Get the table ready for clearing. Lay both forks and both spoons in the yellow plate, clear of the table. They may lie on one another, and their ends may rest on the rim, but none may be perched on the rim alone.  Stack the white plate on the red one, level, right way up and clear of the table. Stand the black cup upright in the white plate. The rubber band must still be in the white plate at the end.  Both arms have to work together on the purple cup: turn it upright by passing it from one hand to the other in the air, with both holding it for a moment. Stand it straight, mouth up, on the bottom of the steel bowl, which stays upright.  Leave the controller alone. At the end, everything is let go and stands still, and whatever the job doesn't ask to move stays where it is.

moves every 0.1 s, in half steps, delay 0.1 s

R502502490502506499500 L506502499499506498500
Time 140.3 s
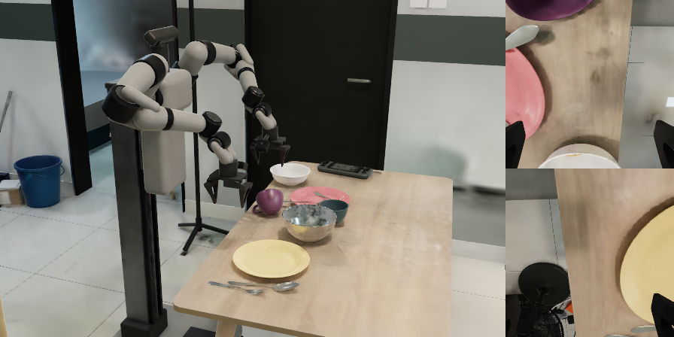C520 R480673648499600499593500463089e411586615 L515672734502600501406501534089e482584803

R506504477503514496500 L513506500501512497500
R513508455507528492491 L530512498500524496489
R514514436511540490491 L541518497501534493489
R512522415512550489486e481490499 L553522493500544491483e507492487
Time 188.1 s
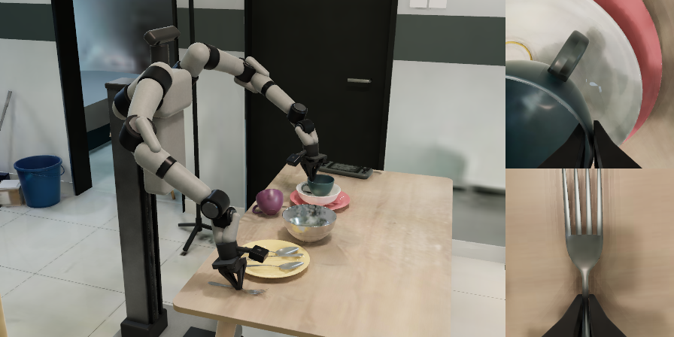C520 R489707584524597490461500408004e421606615 L554691741506600496436507576005e491596795

R500484500 L500518496
R498470496 L500512496500502500527
R497456495e495460498 L501508497500502500527
R495444487e492452497 L499506498500502500522
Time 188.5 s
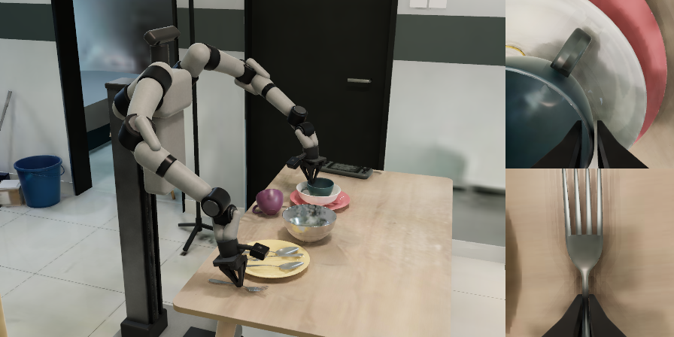C520 R488705586523597492462501408004e420603615 L555692741506600496436507576027e492597795

R500436487 L499506498500502500505
R502446486 L499506498
R499464489 L499506498
R494484492 L497506499
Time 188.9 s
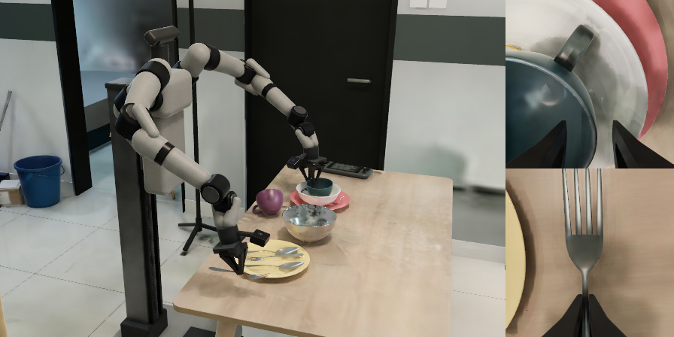C520 R489695584524597490461500408004e419597614 L555692741506600496436506577031e492597795

R493494495
R495494494
R495494494
R495494494
R495494494
R495496496
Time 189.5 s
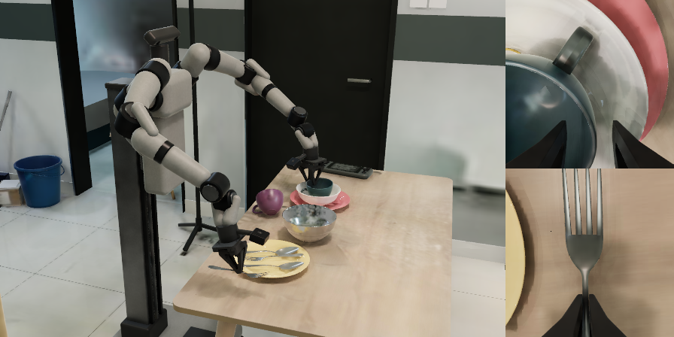C520 R489695584524597490461500408004e419596614 L555693741506600496436507577031e492598794

hold
hold
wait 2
R508500511500494500497 L500484500
R516500523501490502497 L499468503
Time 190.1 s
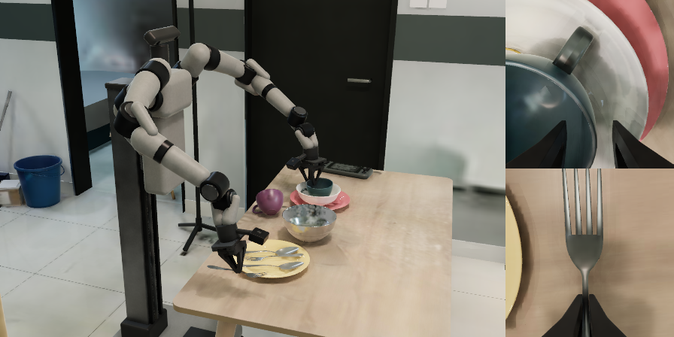C520 R488695584523597490461500408004e419596614 L555693741506600496436507577031e491597795

R536502547501480502497 L498448501
R555502566501472502497 L499434507
R573502593502462504497 L493434526501494502500
R582502606505458504497 L491440543502490504500
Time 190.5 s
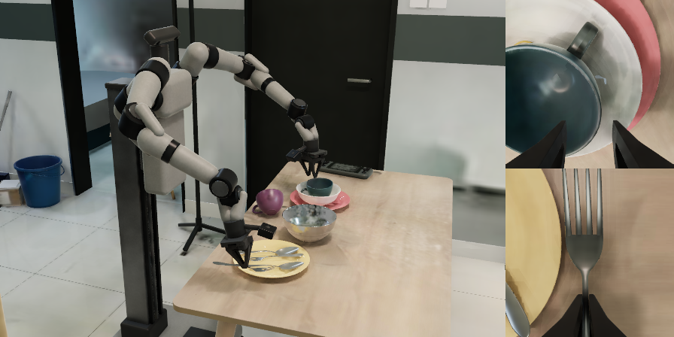C520 R496695594521598493477497403004e424598616 L554682741507600495437508577031e489591798

R579502603505460504497 L485452589503480505500
R571502594504462503497 L483460619504472507500
R553512567502472504497 L481464636505468506500
R538520548501480502497 L481462632505468506500
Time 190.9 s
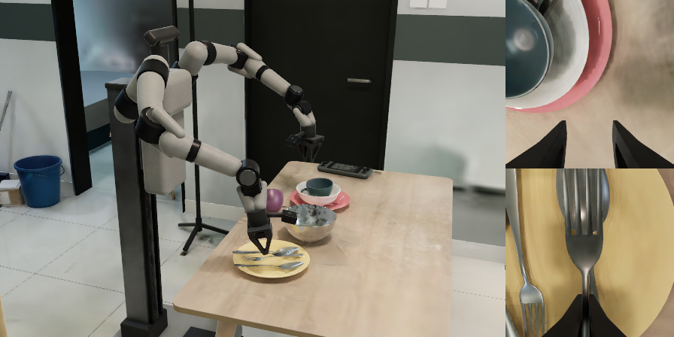C520 R510695613519598500503499400004e433602618 L552674761503600498425504566031e481582804

R519532524503490501497 L482466609503472505500
R506540512 L485470589502476504500
R499536503 L488480563502484504500
R498530505 L489486544500490504500
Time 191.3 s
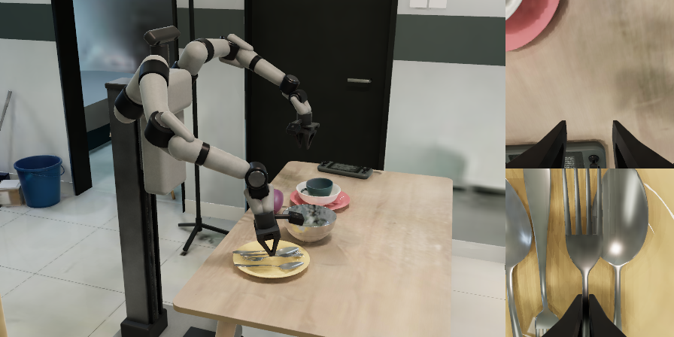C520 R512701615518598500507499400004e437605621 L549669779502600500416502554031e474576808

R505516506502500499519 L493492522500494504500
R505508504502500499519 L495496507
R502506504502500499515 L496498500
R502504504 L497496499
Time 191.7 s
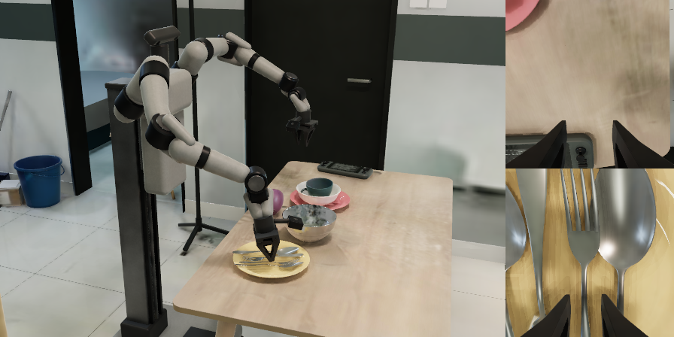C520 R512702616518598501507499400022e438606621 L549668781500600500415500552031e473575808

R502504504 L497496499
R501504502 L497496499
R501504502
hold
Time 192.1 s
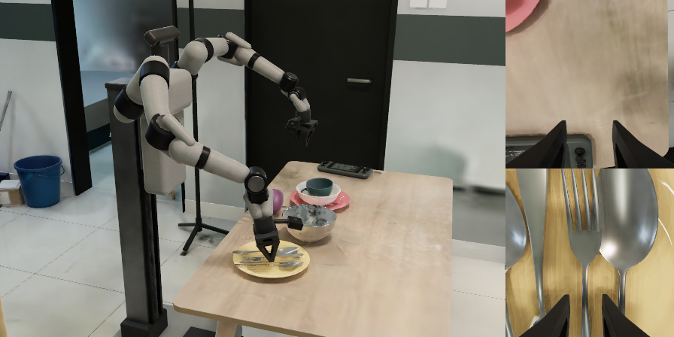C520 R512703616518598501507500400022e438606621 L548668781500600500415500552031e473575808

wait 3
R500488500
R498474501
R495452498
R495432496
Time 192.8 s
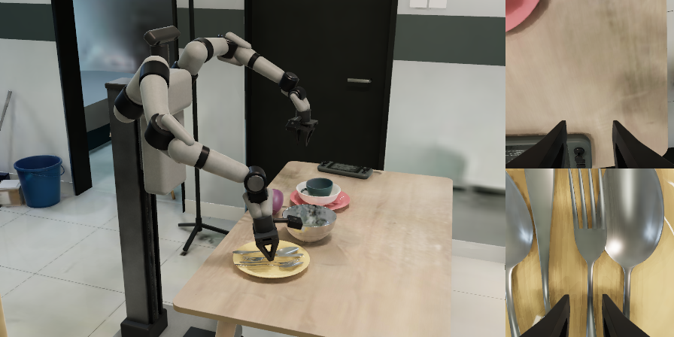C520 R511700617518598503507502400022e436604620 L548668781500600500414500552031e473575808

R498430505496490497500
R499438523497480495500
R497462556501464493513
R499480572502454490513
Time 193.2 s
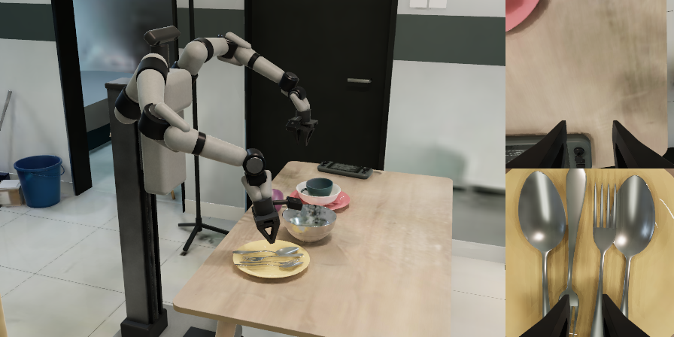C520 R512688623522597505521501402027e433597619 L548668781500600500414500551031e473575808

R501486585505448488516
R502486591507444487510
R504484590507444487515
R503484593507444487510
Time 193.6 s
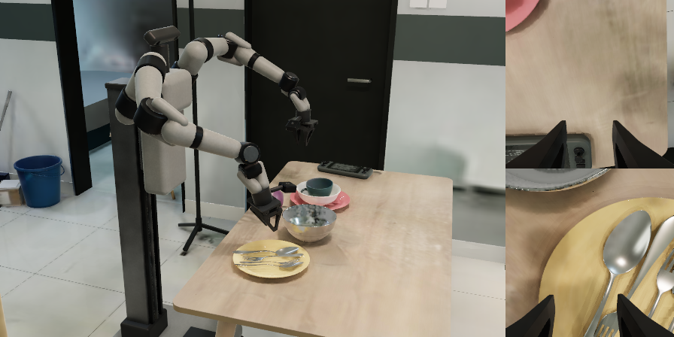C520 R513687642525595520557502418046e431594618 L548668781500600500414500551031e473575808

R503486593508444489515
R502486596511444490510
R504486599511444490515
R503488602511442492510
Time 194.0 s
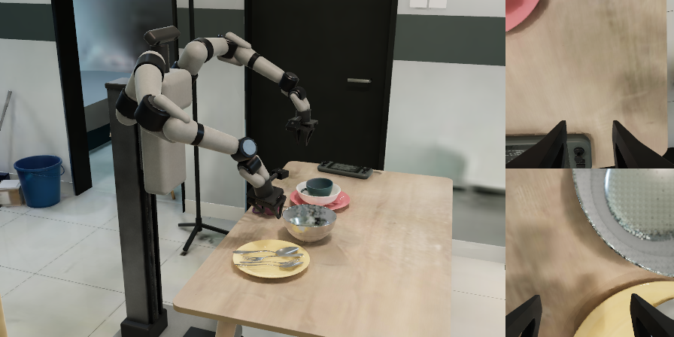C520 R514685660522591536584501446064e433593620 L548668781500600500414500551031e473575808

R503488602512442494515
R503488602513442495511e532524513
R502492587512448496514e532528513
R502494582514452497509
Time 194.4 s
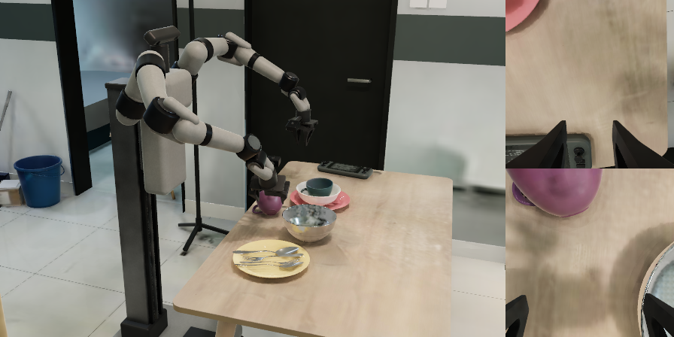C520 R514682681507586550599500485082e439596622 L548668781500600500414500551031e473575808

R500508570511464499508
R503518562506476499500
R500524543504488500500
R497524529
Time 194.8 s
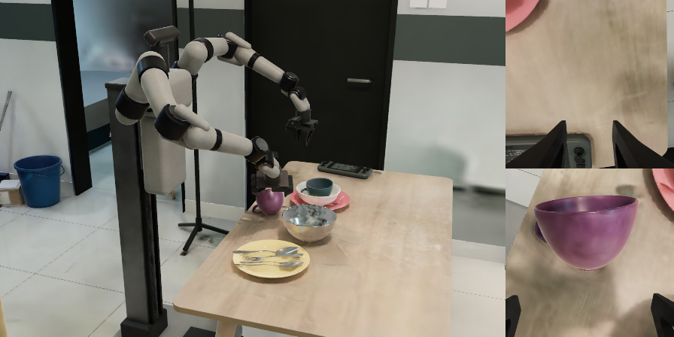C520 R514684693498583556600500504089e444601625 L548668781500600500414500551031e473575808

R497516511
R500508500
hold
hold
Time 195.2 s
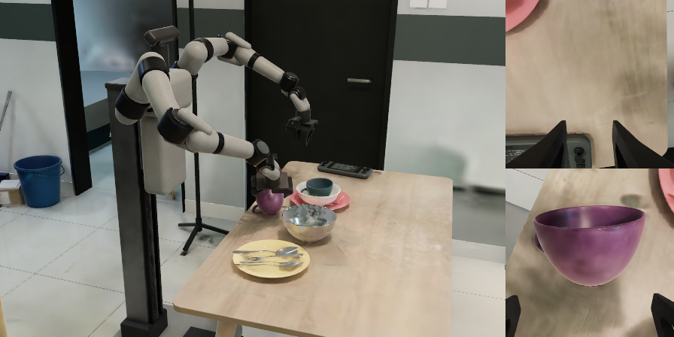C520 R514686694497583556600500505089e446604627 L548668781500600500414500551031e473575808

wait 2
R503514505495498498500
R506524511493494499500
R504534521493492499500
R502538521494492501500
R498536522
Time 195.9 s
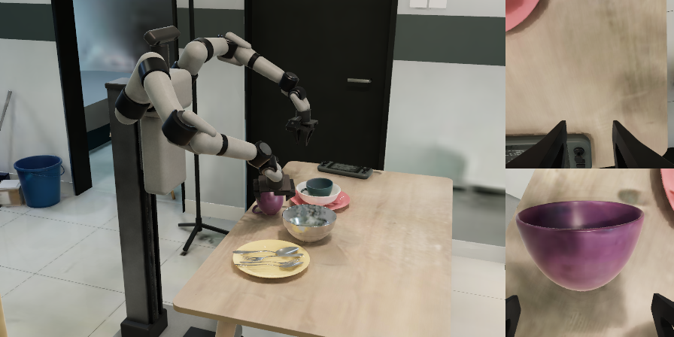C520 R516692696497586552600499509089e449606629 L548668781500600500414500551031e473575808

R495532521
R492532520
R493534517
R496532518
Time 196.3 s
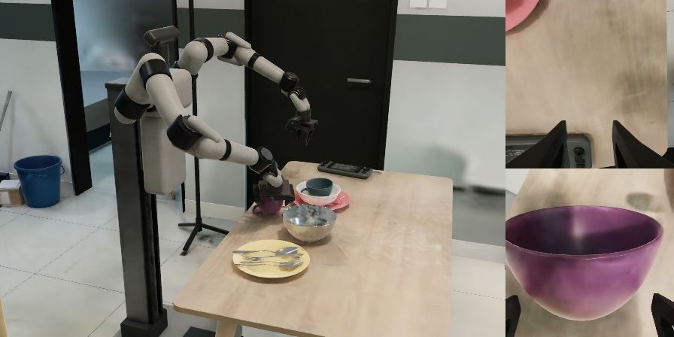C520 R515698700495586551599500510089e451611632 L548668781500600500414500551031e473575808

R498530517
R497524515
R497518511
R497510504500502500460
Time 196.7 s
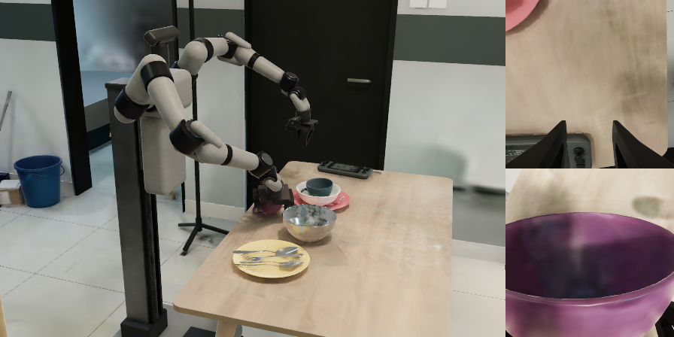C520 R515702703495586552599500510089e453614634 L548668781500600500414500551031e473575808

R497506499500502500460
R499504498500502500460
R497502499500502500460
R497502499500502500460
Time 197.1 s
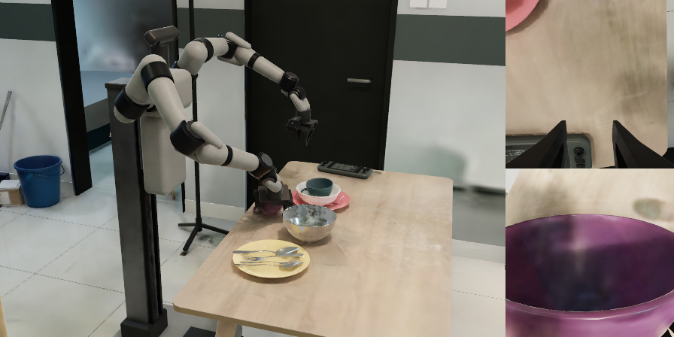C520 R515702703495585552600500510083e453614634 L548668781500600500414500551031e473575808

R499494498
R496486497
R498468496
R502452499
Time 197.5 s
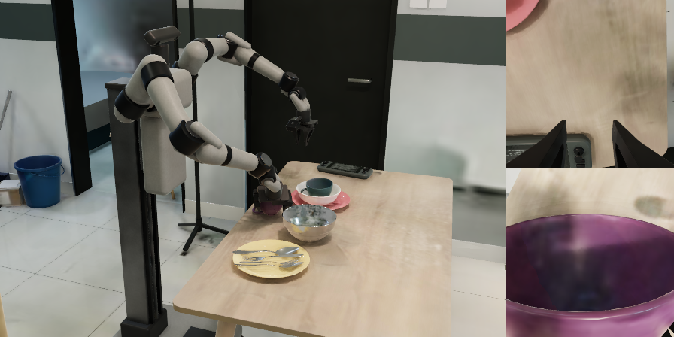C520 R514701703495586551600501509083e452613633 L548668781500600500414500551031e473575808

R506438499
R504436498
R501450497
R503462496
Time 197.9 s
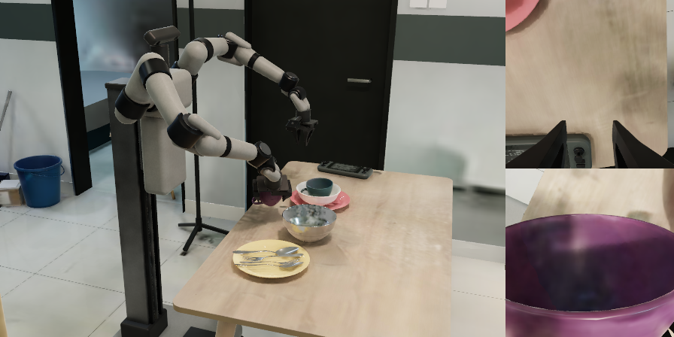C520 R514691703496586551600500509083e451608631 L548668781500600500414500551031e473575808

R501478497
R502486499
R503490501
R503490501
